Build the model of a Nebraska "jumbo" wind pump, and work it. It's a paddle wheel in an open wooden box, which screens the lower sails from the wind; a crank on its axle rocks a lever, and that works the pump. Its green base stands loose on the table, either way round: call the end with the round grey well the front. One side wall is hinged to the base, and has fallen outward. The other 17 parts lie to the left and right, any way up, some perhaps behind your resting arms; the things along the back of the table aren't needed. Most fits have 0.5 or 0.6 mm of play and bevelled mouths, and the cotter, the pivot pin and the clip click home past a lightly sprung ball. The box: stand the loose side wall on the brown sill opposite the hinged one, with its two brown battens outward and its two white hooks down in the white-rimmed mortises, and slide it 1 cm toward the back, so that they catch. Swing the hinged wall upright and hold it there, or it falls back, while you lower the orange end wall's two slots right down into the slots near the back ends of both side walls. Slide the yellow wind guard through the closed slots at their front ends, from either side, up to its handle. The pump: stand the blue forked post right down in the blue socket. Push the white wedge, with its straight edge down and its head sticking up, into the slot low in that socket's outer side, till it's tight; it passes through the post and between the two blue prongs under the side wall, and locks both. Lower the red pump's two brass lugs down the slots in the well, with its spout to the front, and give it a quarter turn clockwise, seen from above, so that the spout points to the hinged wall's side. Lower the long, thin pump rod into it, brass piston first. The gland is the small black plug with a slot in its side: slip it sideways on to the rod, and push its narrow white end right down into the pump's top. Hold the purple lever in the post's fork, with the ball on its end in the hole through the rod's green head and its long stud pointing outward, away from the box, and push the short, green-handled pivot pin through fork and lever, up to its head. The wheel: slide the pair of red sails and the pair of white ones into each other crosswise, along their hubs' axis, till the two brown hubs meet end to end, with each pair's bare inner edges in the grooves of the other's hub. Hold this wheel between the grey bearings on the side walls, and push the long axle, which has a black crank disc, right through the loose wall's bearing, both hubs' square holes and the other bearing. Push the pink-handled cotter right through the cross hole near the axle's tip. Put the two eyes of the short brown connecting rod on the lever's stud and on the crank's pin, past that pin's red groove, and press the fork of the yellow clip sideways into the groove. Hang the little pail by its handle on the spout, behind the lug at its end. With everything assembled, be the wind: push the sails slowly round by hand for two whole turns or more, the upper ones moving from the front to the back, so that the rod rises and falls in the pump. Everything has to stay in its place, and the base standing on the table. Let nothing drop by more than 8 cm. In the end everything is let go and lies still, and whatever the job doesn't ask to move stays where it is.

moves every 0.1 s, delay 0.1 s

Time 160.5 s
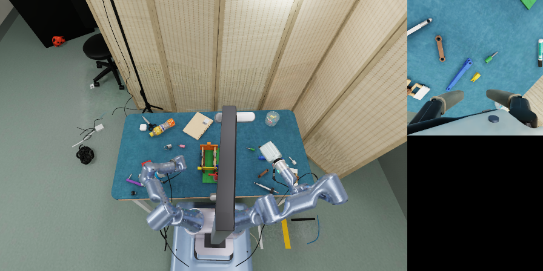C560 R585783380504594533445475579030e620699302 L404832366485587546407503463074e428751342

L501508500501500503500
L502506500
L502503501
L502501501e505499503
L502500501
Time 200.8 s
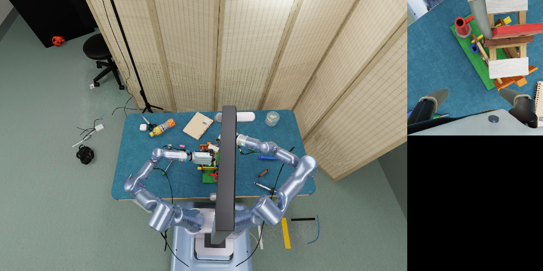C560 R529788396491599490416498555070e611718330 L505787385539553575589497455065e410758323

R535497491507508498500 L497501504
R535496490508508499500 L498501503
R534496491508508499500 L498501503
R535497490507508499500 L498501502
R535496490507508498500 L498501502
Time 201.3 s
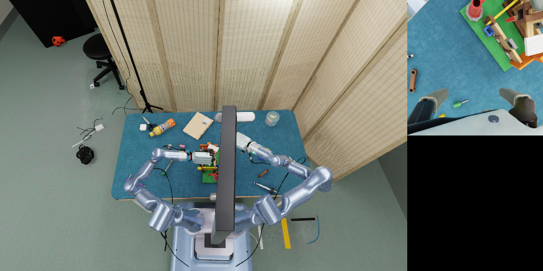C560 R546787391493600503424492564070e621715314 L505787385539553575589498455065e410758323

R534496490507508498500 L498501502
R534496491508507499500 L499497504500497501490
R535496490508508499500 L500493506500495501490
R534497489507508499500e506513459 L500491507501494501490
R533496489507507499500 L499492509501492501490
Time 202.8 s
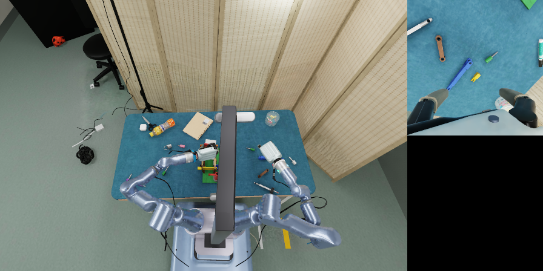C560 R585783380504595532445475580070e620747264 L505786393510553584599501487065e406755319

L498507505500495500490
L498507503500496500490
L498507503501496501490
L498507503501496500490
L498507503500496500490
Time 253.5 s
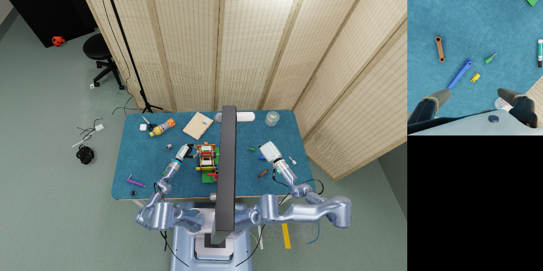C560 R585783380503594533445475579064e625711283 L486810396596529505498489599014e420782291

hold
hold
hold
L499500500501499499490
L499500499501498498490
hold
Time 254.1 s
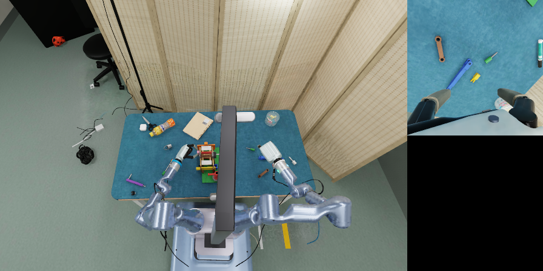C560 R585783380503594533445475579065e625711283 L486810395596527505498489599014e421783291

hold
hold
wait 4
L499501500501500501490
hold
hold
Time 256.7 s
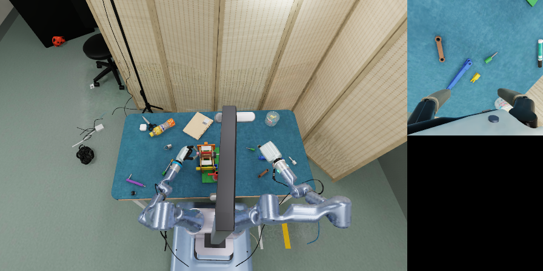C560 R585783380503594533445475579065e625711283 L486816395596527506496489599014e424785291

L501506501
L501503500
L501502500
L500502500
L500502500
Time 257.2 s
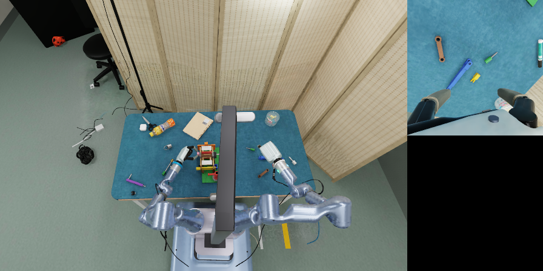C560 R585783380503594533445475579065e625711283 L486817396596527506497489599014e425785292

L500502500
L500502500
L499502500
L499502500
L499502500
L499502500
L499502500
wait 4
L500501500500500500516
L500501500500500500516
L499501500500499500512
L502496500501500499505
L503494500
L502494500
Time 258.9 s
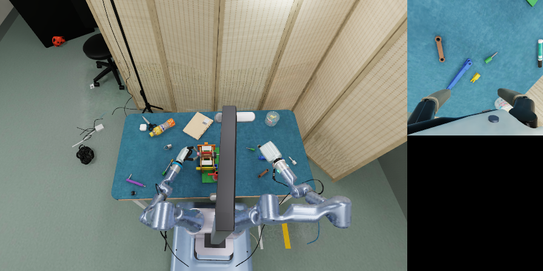C560 R585783380503594533445475579065e625711283 L486819396596528507496490599020e425785292

L496492500
L490491499
L492491499
L493491499
L494491499
L493491500
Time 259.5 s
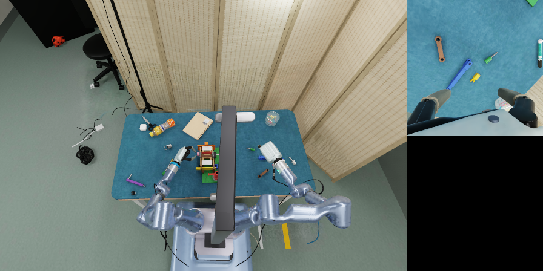C560 R585783380503594533445475579065e625711283 L481818395596528507496490599020e422783291

L494491500
L494492499
L494491499
L495492499e491494501
L498493499e493495502
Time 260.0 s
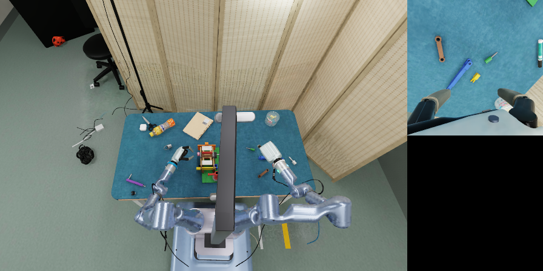C560 R585783380503594533445475579065e625711283 L477817395596528507496490599020e420782291

L502493499
L503493500
L503493500
L503493500
L503493500
L503493500
L503493500
L503493500
L503493500
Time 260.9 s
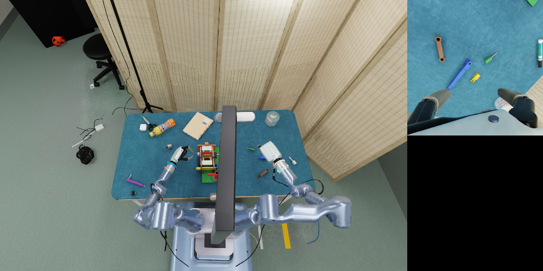C560 R585783380503594533445475579065e625711283 L477817395596528507496490599020e418781292

L502495500
L501497500
hold
hold
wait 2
R504509503498503499464 L492495497502501506500
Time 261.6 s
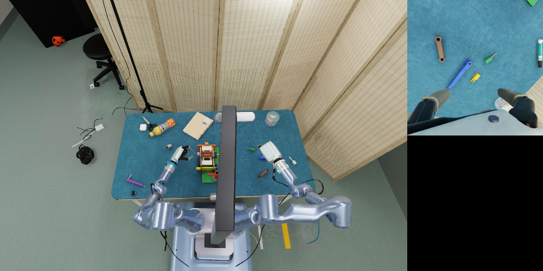C560 R585783380503594533445475579065e626713284 L478815395596527507496489599020e417780291

R508519507497507499464 L485490495504502512500
R509528509495510501484 L480489493505502516500
R509533510495512502500 L478490493505501516500
R507527508496509502500 L482492495504501512500
R507526509496509502500 L483493495504501512500
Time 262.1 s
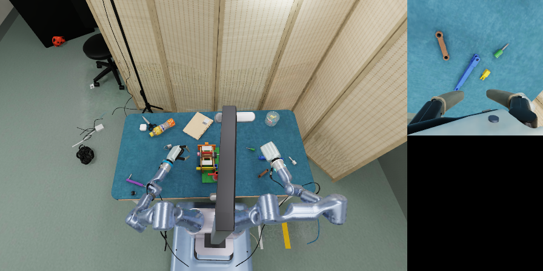C560 R590794384511596527456480587030e628721288 L472810392589545506503481598020e411775288

R511529512496511500500 L482492494504501513500
R509530511496511501500 L482492494504501512500
R509529510496511501500 L482493495504501513500
R511531511495511500500 L482492494505501514500
R510529511496510500500 L482491495505501513500
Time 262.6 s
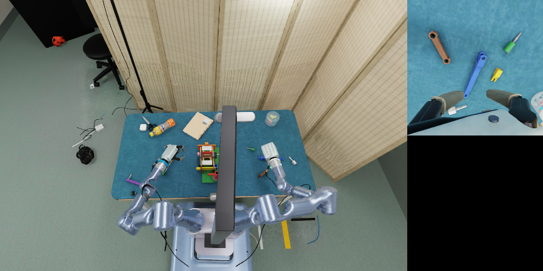C560 R596808390516597518472487595030e627732299 L464805389577563508511475596020e405768284

R509529511496510499500 L482492494504501512500
R511531511496511499500 L481491494504501513500
R510529511496511500500 L482492494504501513500
R510530511496511500500 L481491494505501514500
R510531512496511499500 L479490493505501516500
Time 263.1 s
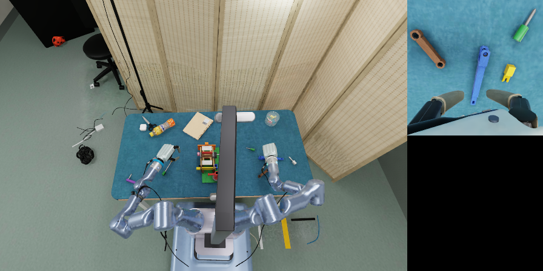C560 R603824396520598507493495600030e622744311 L456799386560579512520471593021e399758279

R507524508496508499500 L483492495504501512500
R505520507497506500500e490518509 L481491494504501513500
R507520508497507500500e489519508 L478488492506502517500
R504514505498505501500 L475485491507502519500
R498504503 L474487491507502519500
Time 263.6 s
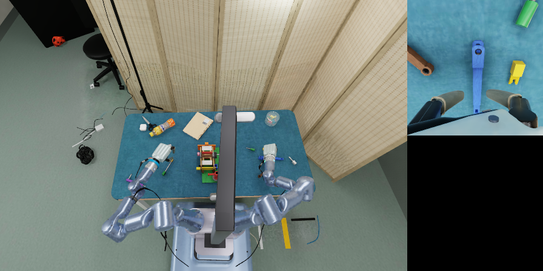C560 R607834399522598499505500600030e617752316 L448794383541590517531469590021e396750275

L474487491506502519500
L476487491506502518500
L485492495504501511500
L487494495503500509500
L486492495504501511500
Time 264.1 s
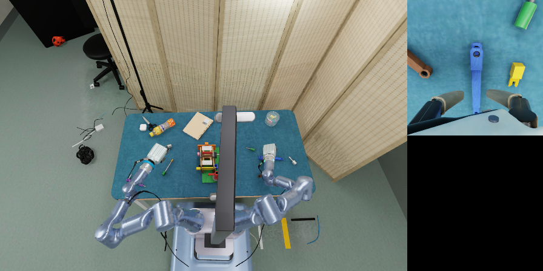C560 R606835400521598498505501600030e616753317 L438788379515596525543471586021e396740268

L485492495504501511500
L489495496502500508500
L491496496502500506500
L491496497502500506500
L491497497502500505500
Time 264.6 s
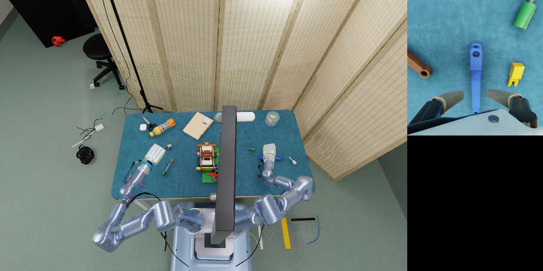C560 R606835400521598498505500600030e616753317 L434784377503595530547473584021e396736265

L493497497502501505500
Re500504496 L492497497501500505500
Re500505496 L493497498501500505500
L494498499501500503500
L496500499
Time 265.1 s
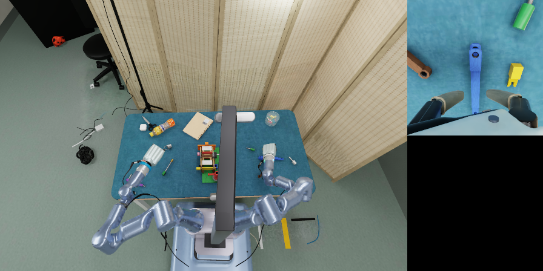C560 R606834400521598499505500600030e616754316 L431782376495595532551474582021e397734263

L497501499
L498501500
L498501500
L498501500
L498500500
L498500500
L498501500
L498501500
L498501500
L498500500
L498500500
R501510500 L498501500
R501518500 L498501500
R501521498
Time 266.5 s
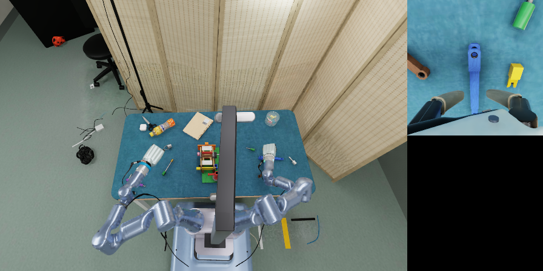C560 R607837400521598499505500600030e616755316 L431783376495595532551474582021e397734262

R500517499
R500509499
R501507499
R502508499
R502509499
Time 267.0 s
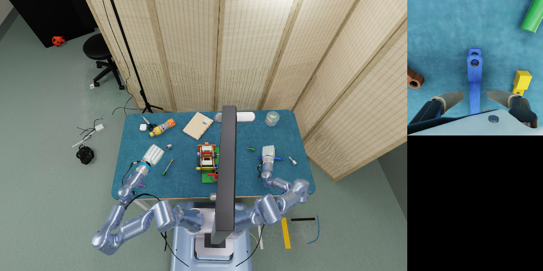C560 R607843400521598499505500600030e613760315 L430783376495595532551475582021e397734262

R501508499
R501508499
R501508499
R501507499
R501503499500500500469
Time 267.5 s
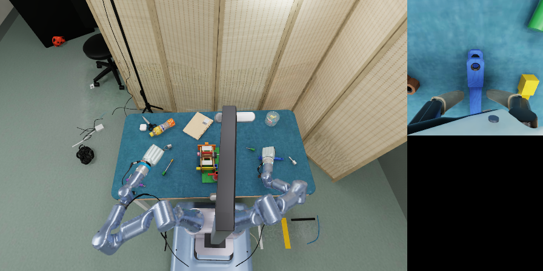C560 R608846400521598499505500600030e612762315 L430783376495595532551475582021e397734262

R500501499500500500469
R500501500500500500489
R500500500500500500489
R500500500500500500489
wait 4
R500494499
R500489499
R502479501
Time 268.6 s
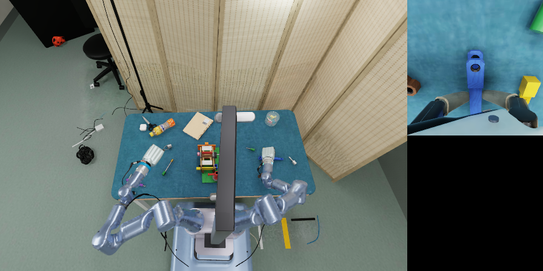C560 R607846400521598499505501600015e613761315 L430783376495595532551475582021e397734262

R503473501
R503480502
R502492501
hold
hold
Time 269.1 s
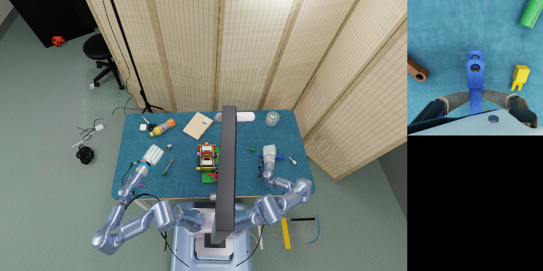C560 R607839400521598498505500600015e616756315 L430783376495595532551475582021e397734262

R502499500
R502499500
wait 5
R490493499500500504490
R480487498500500509490
R473483497501499512490
R470484496501500514490
R475488496500500511490
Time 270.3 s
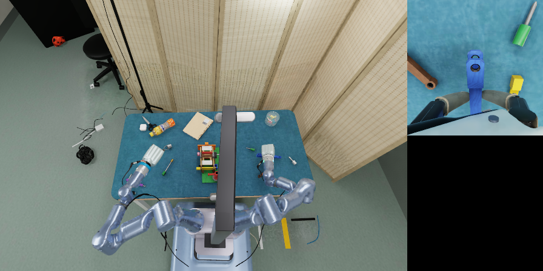C560 R598832398506600499505500600015e618752314 L430783376495595532551475582021e397734262

R474489497500499512490
R470489496500499514490
R471490496500499513490
R470491495500499513490
R468491495501499515490
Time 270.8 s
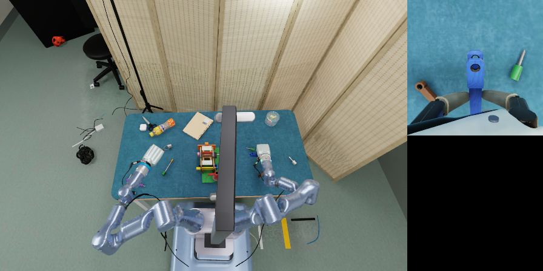C560 R585827396487599499504502600015e620750312 L430783376495595532551475582021e397734262

R470492496501499513490
R471493495500499513490
R466492495500499515490
R470493495500499513490e500499501
R469493495500499513490e500499502
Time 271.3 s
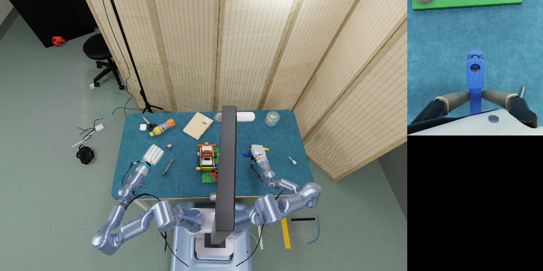C560 R570823394463593499502502600015e621751309 L430783376495595532551475582021e397734262

R467492494500498513490
R470492495500498512490
R470491495500499513490
R468489495501500515490
R470490495501499514490e499504500
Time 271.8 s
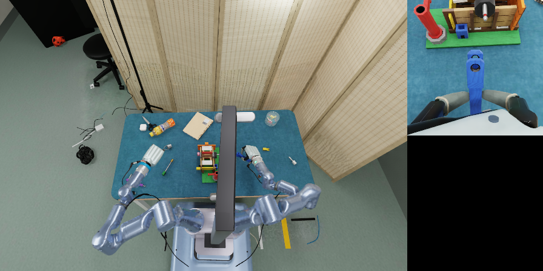C560 R556819391443582499501502600015e620753307 L430783376495595532551475582021e397734262

R471489495500499514490e499502501
R469489494501498513490
R471490494500498512490
R471490494500499513490e495512495
R468487495501499516490
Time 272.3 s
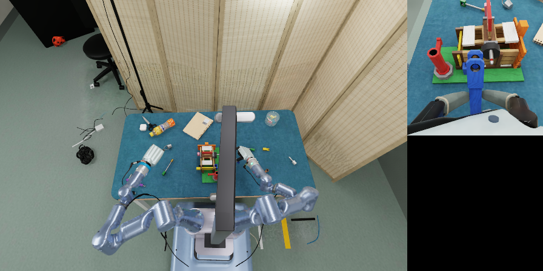C560 R542813389425566498499502600015e618758305 L430783376495595532551475582021e397734262

R472491494501498513490
R474492494500499513490
R474493495500500514490
R475493495500499513490
R480496496500499511490
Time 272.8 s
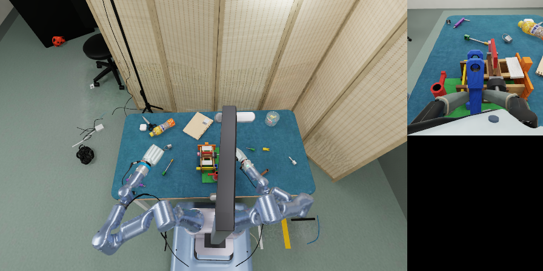C560 R528808386412547497498501600015e614767300 L430783376495595532551475582021e397734262

R483498497500499510490
R484499496500500509490
R487499497500500507490
R490499498500500505490
R492500499500500504490
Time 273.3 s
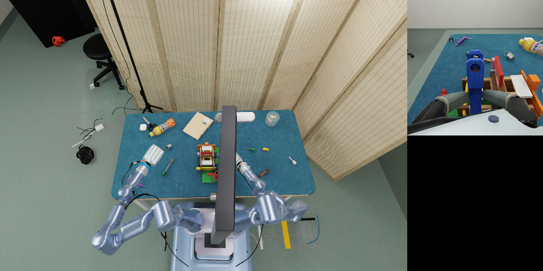C560 R521807384406534497497501600015e608775294 L430783376495595532551475582021e397734262

R492500498500499504490
R491500498500499505490
R492500498500500505490
R492501498500500505490
R495500499
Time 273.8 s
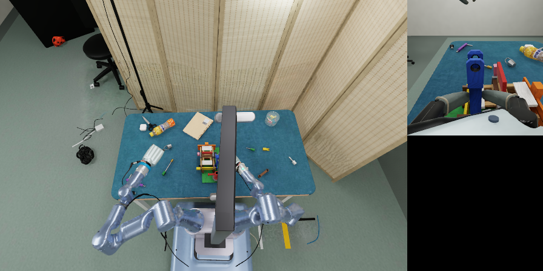C560 R517808383404526496496500600015e604779291 L430783376495595532551475582021e397734262

R498500500
hold
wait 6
R499502499500500499490
R499504499499501498490
R499503499
